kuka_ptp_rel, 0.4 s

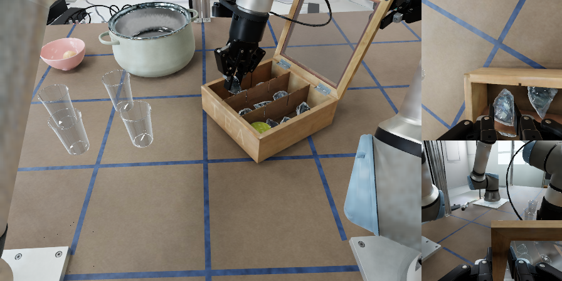R joints 58 -59 80 -40 -65 -172, 463 -367 239, -50 82 -29, 86 52 0, 24. L joints -124 -128 -75 -81 96 -66, 484 -74 83, -16 23 -96, 48 -83 -28, 26. Camera -146 -13 534, 70 0 -71, -3 -100 -3

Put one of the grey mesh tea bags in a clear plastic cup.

R: GRIP(0.0)
L: PTP_REL {A1 5.87, A2 12.14, A3 -18.56, A4 10.21, A5 -0.50, A6 6.24}
L: GRIP(0.0)
